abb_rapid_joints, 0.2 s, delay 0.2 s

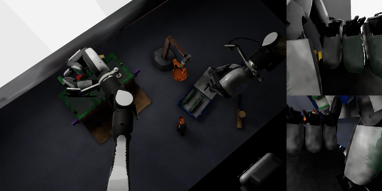R joints -62 -54 76 -68 67 -74, 375 -237 40, 24 5 -97, 20 -98 -1, 30, tips 29 101 70, 32 45 75, 19 75 5, 35 73 -7, 50 72 -24. L joints 20 -96 101 93 33 39, 661 176 154, 36 55 -75, 87 -49 6, 0, tips 39 -91 63, 36 -64 64, 19 -76 8, 34 -74 -5, 46 -74 -24. Camera 274 178 1218, 17 -14 -97, -62 -78 0
T_ROB_R: MoveAbsJ [-62.4,-54.3,76.1,-68.4,67.2,-73.6], vmax, fine, tool0;
T_ROB_R: g_MoveTo 30.1;
T_ROB_R: Set_thumb [29.0,101.0,70.0];
T_ROB_R: Set_index [31.7,44.9,74.7];
T_ROB_R: Set_middle [19.3,75.4,5.0];
T_ROB_R: Set_ring [35.3,73.0,-7.2];
T_ROB_R: Set_little [49.7,72.1,-24.1];
T_ROB_L: MoveAbsJ [19.6,-95.6,101.3,93.3,33.1,39.2], vmax, fine, tool0;
T_ROB_L: g_MoveTo 0.0;
T_ROB_L: Set_thumb [38.7,-90.8,63.0];
T_ROB_L: Set_index [35.6,-64.5,64.4];
T_ROB_L: Set_middle [19.2,-75.9,8.1];
T_ROB_L: Set_ring [34.0,-73.5,-5.4];
T_ROB_L: Set_little [45.8,-73.7,-24.1];

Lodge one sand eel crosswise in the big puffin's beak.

T_ROB_R: MoveAbsJ [-58.5,-49.4,72.1,-71.4,66.2,-70.1], vmax, fine, tool0;
T_ROB_R: g_MoveTo 27.4;
T_ROB_R: Set_thumb [29.0,101.4,70.1];
T_ROB_R: Set_index [31.7,44.6,74.8];
